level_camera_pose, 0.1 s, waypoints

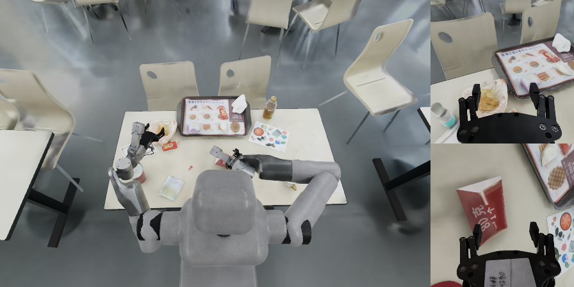R 87 1094 491, -14 80 58, 48 -46 75, 69. L -278 955 580, 30 26 92, 95 -1 -31, 70. Camera 1198, 1 89 46, 100 -1 0
R522774373486580558548454575069 L431739395530526592595499469070

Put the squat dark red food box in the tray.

R524773367486579559542451576070
